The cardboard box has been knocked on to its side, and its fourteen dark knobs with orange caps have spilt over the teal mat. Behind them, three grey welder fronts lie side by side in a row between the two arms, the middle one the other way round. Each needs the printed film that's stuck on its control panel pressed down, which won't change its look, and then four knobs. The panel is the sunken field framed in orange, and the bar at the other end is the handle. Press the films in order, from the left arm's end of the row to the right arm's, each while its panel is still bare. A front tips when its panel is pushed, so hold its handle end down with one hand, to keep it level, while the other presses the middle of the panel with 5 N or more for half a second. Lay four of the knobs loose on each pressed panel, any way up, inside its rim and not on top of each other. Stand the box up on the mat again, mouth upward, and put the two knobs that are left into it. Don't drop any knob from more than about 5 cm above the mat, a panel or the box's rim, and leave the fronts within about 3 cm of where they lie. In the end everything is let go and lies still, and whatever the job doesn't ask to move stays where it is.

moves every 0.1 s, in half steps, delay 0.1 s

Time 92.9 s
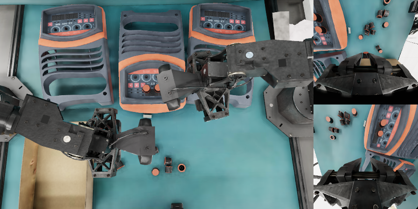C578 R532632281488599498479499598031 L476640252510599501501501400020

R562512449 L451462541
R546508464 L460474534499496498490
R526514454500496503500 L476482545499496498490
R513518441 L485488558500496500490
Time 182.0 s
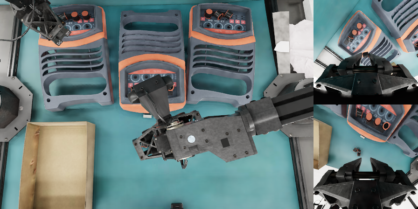C578 R509633257495599513591500541031 L437631326509599511573501431020

R465534442502510503500 L457498574
R473524453 L471500558497500500490
R482532469 L476506552497502500490
R487538485 L479510550
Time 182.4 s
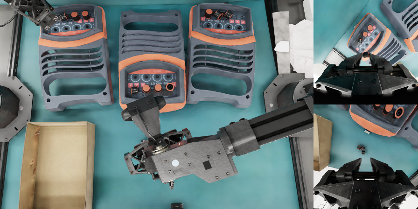C578 R505640249495599513593499537031 L430630336509599510571501429020

R487540489 L478512551
R494538492 L480510547499500498490
R498532491 L487510539
R500522493 L494508532
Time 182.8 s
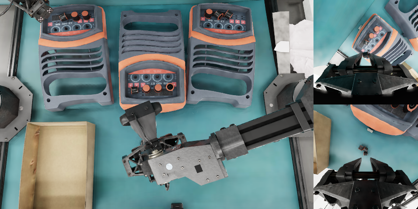C578 R503646248494599513593501537031 L426631342509599510570500428020

R501518494 L499514523
R500518497 L501518519
R502516499 L503522515
R502516499 L501526512
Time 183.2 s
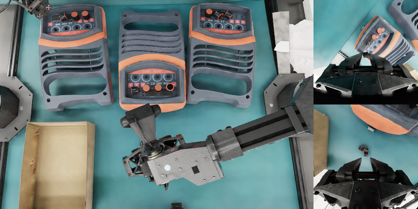C578 R503649247494599513593501537031 L425632344510599511570501428020

R502516499 L497528510
R502514499 L496528508
R502508499 L498524507
R502504499 L499520506
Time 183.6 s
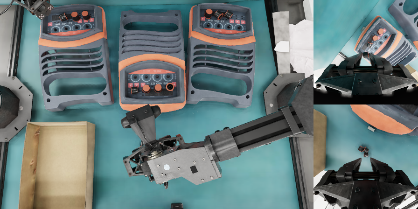C578 R503652247494599513593501537031 L425635345510599511570501428020

L498516504
L500514503
L500514503
L498514504
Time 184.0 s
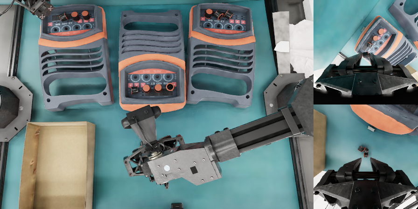C578 R503652247494599514593501537031 L425635345510599511570501428020

L500514503
L498514504
L500514503
L498514504
L498514504
L500514503
L500514503
R500520500 L499530506
R500538500 L500542507496502501490
R500538500 L500542507
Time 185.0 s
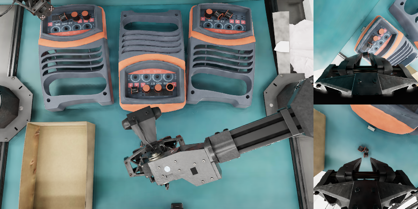C578 R503655247494599514593501537031 L425637345511599511569501428020

R498532501 L499538506
R500528500 L499538506
R500526500 L498536504
R501520502 L498532504
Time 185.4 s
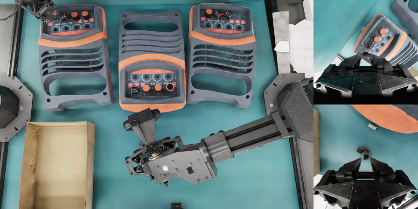C578 R503660247494599514593501537031 L426641346511599511569501427020

R500516500 L498528504
R500516500 L498528504
R500516500 L498530501
R500518500 L497530502
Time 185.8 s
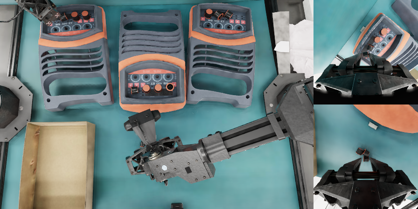C578 R503663247494599514593501537031 L426643346511599511569501428020

R501514502 L497526502
R501510502 L497520502
L497518502
L497516502
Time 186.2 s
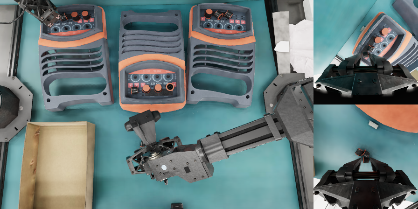C578 R503665247494599514593501537031 L426645346511599511569501427020

L497516502
L497514502
L497514502
L500514503
L497514502
L497516502
L498514501
L497514502
L497514502
L497514502
L497514502
L497514502
L500510503
L501506502
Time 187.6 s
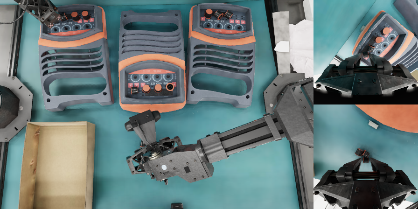C578 R503665247494599514593501537031 L425646346510599509569500428020

L500504500
hold
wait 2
R500498500500500500477 L501502502498500501514
R500500500500500500477 L501502502500500500512
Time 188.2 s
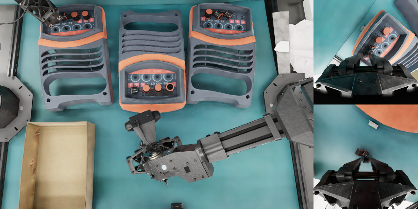C578 R503665247494599514593501537021 L425647346510599509569499428022

R499500498500500500488 L500500500500500500508
R499500498500500500491
R500498500500500500491
R499498498500500500491
R499472498 L500474503
R499448498 L500448503
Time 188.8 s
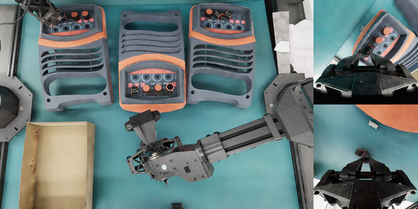C578 R504665248495599514593499537018 L425647346510599508569499428030

R498406497498496501490 L509410496502510499500
R489366495496492505490 L516384488504520499500
R492366503498490507490 L535414467504522499500
R502386516498490507490 L551454448503522498500
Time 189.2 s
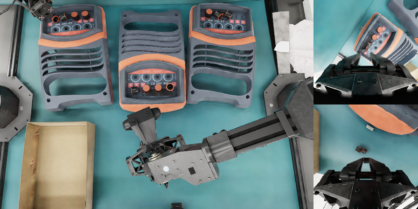C578 R505650248496599515592497540018 L426632343509599507563499423030

R507400522496490505490 L560480436503522498500
R504426519496494505490 L542488452503514498500
R516450535496494505490 L539494449500514500500
R528462552496492505490 L543494444500514500500
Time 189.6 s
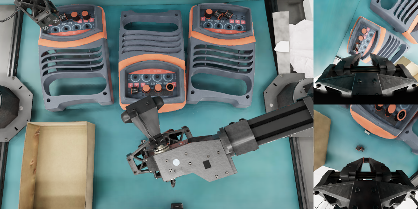C578 R507640252495599514590498544018 L435630335511599507555500416030

R537470567498492504490 L551496431500518500500
R526476553498496504490 L540496446502514499500
R529480550498496504490 L538498447502512499500
R536484556500492503490 L542498442500514500500
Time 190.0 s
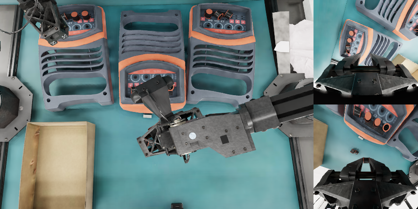C578 R513637262494599514588499547018 L442630325512599506547500412030

R540484565500492503490 L551498431500518500500
R528488552498494504490 L539498449500514500500
R528488552498494504490 L539496452502514499500
R534488557500492503490 L545496447502514499500
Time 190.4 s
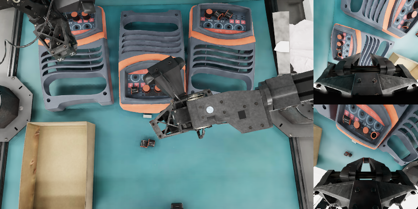C578 R519636272493599513586499551018 L448630315512599505539500408030

R541488566500492503490 L557496436502518499500
R529490550 L545496450500514497500
R529490550500496503490 L545496452500512497500
R535492554500492503490 L551494448502512499500
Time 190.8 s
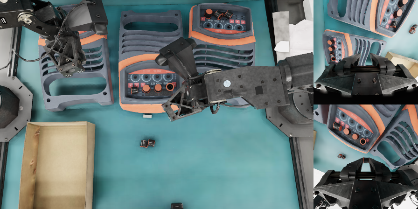C578 R526635282493599513584499554018 L455631306512599504531500405030

R541492566500492503490 L560494433502518499500
R528492552 L547494449500516497500
R529494550498496501490 L545494450500514497500
R535494554498492501490 L550496446500514497500
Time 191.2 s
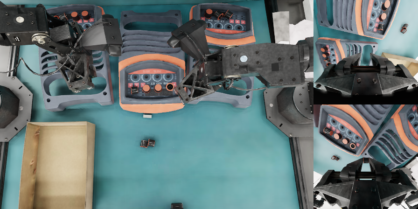C578 R533634293492599513581499558018 L464631296512599503521500402030

R540492568498494501490 L558494433500518497500
R529494550 L545492447500514497500
R528496549500496503490 L544494448502512499500
R535496554501492502490 L549494445502514499500
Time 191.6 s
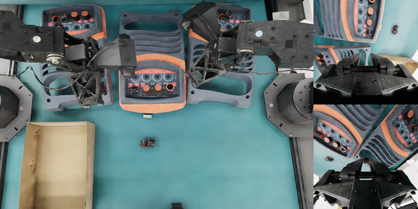C578 R539633302491599513580499561018 L470631288512599502513500401030

R541496566500492500490 L556494431500516497500
R529496550 L543492446500512497500
R528498549498496501490 L543494446500512497500
R535498554498494501490 L550492443500514497500
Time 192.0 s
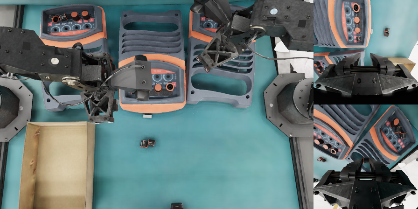C578 R545633312491599513577499564018 L478632279512599501504500400030

R540496568498494501490 L555494433500518497500
R529496550 L541492445500514497500
R530498548498496501490 L541492445500514497505
R532498554500494503490 L547492439500516497505
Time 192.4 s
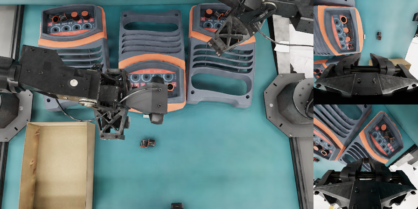C578 R552632322491599512574499567018 L485632270512599500495500400032

R540496568500494503490 L555492430500518497500
R529498550 L540492443500514497500
R529498550498496501490 L538504447499514496500
R529494556500492503490 L543516446499516496500
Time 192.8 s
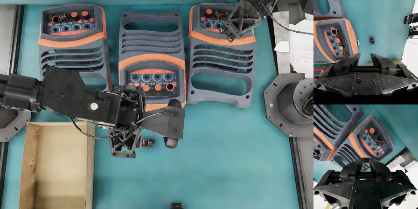C578 R559632331491599512572498570018 L492634260512599499487500401034

R538494572500494503490 L548524440499520496500
R524494557 L535514450499516496500
R518500549498498501490 L523522463499508496500
R515504544498494501490 L518528477
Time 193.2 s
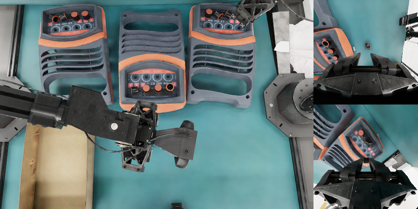C578 R566632341490599511569498572018 L497640253511599498479500402034

R516506545 L516532481
R514506542 L510528483
R509504536500498503490 L505526484
R502500526 L502516486
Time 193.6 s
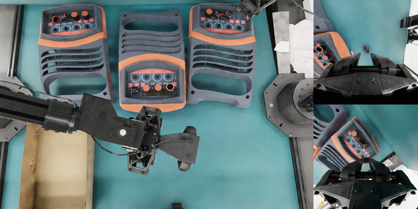C578 R570633347491599510568499573018 L500646252513599497478500402034

R497504520 L500512490
R493510515 L498510491
R492514513 L498510491
R494516509 L498510491
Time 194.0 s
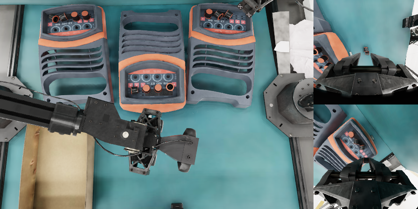C578 R570634349490599511568499573018 L500650252513599497478500402034

R496518508 L498510491
R498518504 L498508491
R500516503 L498502491
R498510501 L498498491
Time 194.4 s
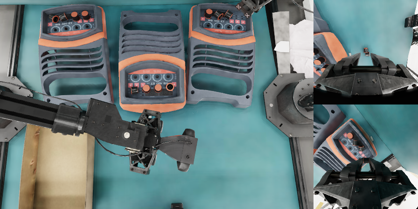C578 R570636349490599511568498573018 L500652252513599497478500402034

R497506502 L498494491
R496506501 L498494491
R496506501 L498494491
R496506501 L498494491
R496506501 L498494491
R496506501 L498494491
R497504502 L500492493
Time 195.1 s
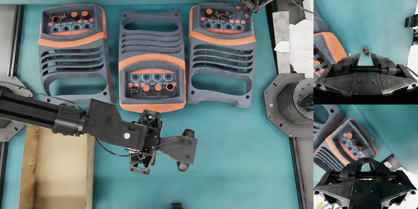C578 R570637349490599511568499574018 L500652251513599497478500402034

L499492496
L502492499
L501492502
L501492502
L501492502
L501492502
L501492502
L501492502
L500494500
L500494500
L503494500
L502494499
L502494499
R500512500 L503508500499494498500
R500526500 L504524502499488498500
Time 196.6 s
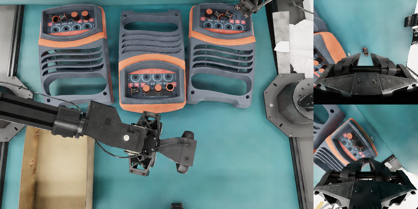C578 R570637350489599511568499574018 L500653251513599497479500402034

R500538497 L502536503500486500500
R505542494 L501544504501488502500
R506532491 L500536503501492502500
R506528491 L498534501
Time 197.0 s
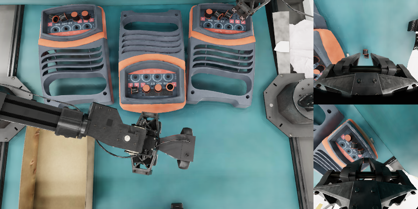C578 R569642351489599512568499574018 L500657251514599498487500401034

R506526491 L498532501
R506524491 L497534500
R507520490 L497528500
R506514491 L497526500
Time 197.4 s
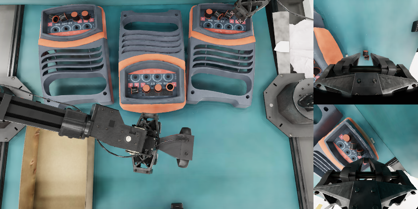C578 R569645351489599512568499574018 L501660251515599498487500401034

R506512491 L497528500
R506510491 L497528500
R507510490 L497526500
R507510490 L497520500
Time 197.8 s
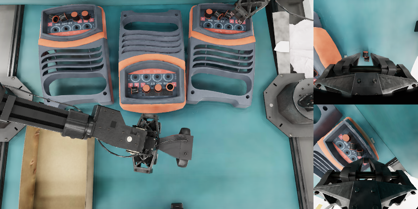C578 R569645351489599512568499574018 L501663251515599498487500401034

R506508491 L497514500
R506508491 L497512500
R506508491 L497512500
R506508491 L497512500
R506508491 L497512500
R504506492 L497512500
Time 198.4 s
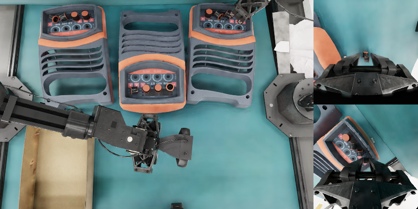C578 R569646350489599511568499574018 L500664251514599499487500401034

R504506495 L497510500
R502504496 L499506498
hold
hold
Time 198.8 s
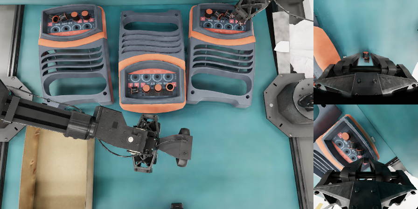C578 R570646350489599510568499574018 L500664251514599499487501401034

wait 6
R500498500502498499514 L500500500500500500474
R500498500502498499514 L500500500500500500474
R500500500500500500510 L500500500500500500485
L500500500500500500489
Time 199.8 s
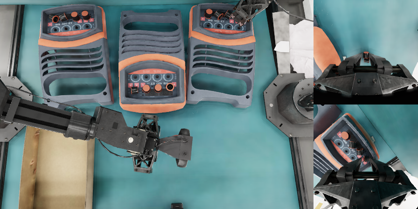C578 R570646350490599511567499574030 L500664251514599499487501401020

L500500500500500500489
L500500500500500500489
hold
R500478500 L500474500
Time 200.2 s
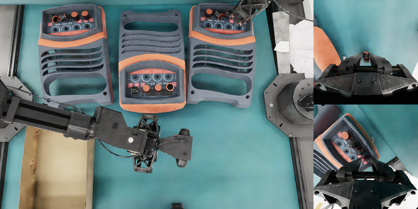C578 R570646350490599511568499574030 L500664251514599499487501401020

R500456500 L500450500
R498426504 L502406499500504500490
R493404508 L510366497499508498490
R494418509 L500362493498512497490
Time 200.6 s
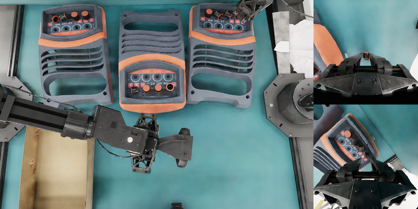C578 R570638349491599509567500574030 L499655251509600500486501401020

R498442507 L486380491498512497490
R498456507 L475394489499512498490
R498468507 L485424489499508496490
R498478507 L468446486499506496490
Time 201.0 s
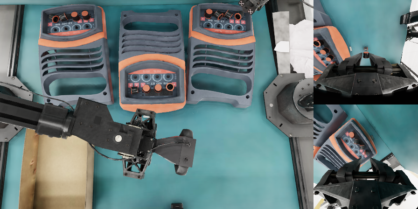C578 R570631349491599509567500574030 L495640250508600499480501402020

R496482508 L447460482498508497490
R496484508 L427466479499508498490
R496488505 L447474482499506498490
R498490504 L444480481499506498490
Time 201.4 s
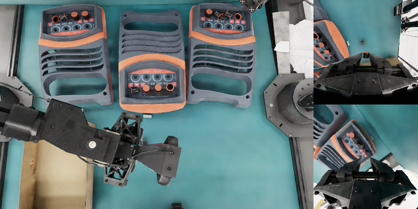C578 R570630349490599509567500574030 L484636246508600499475501403020

R498490504 L434482481500506500490
R498490504 L425482478500506500490
R498492504 L445484483499506498490
R498492504 L445486483499506498490
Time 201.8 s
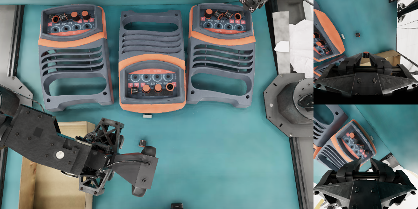C578 R570630349490599509567500574030 L474635243507600499472501404020

R498492504 L435486483500506500490
R498492504 L423486477501506502490
R498492504 L443488483
R498492504 L441490484500506500490
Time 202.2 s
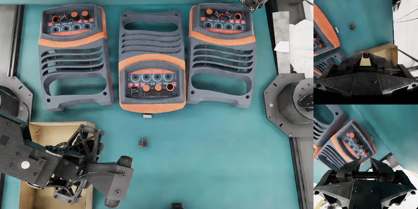C578 R570630349490599510567499574030 L462633239506600499468501405020

R500496503 L434490484500506503490
L425488478500508503490
L441492481500506503490
L447498485501506502490
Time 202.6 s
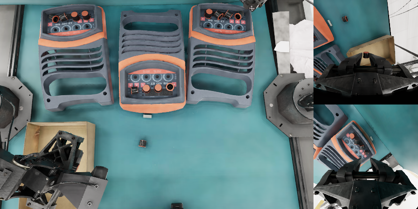C578 R570629350490599510567499574030 L450632236505600499464501407020

L452504488
L453504487501504502490
L462504488
L470502492500504503490
